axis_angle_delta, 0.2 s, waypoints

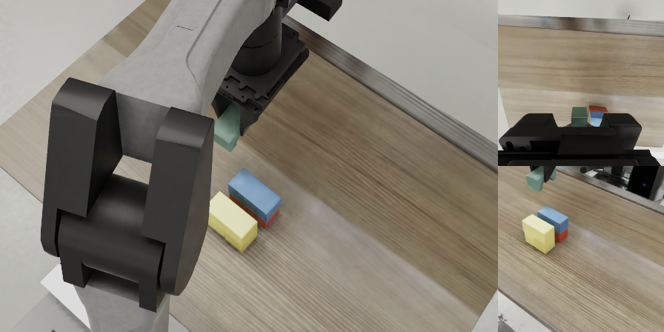R 315 140 110, 7 3 -100, 7 -100 -2, 26. Camera 49 -107 750, 33 28 -90, 64 -77 0

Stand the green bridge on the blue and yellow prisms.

position: -4.1 -5.3 1.8; rotation: 0.17 -0.65 -0.74 5.5; gripper: 0.0
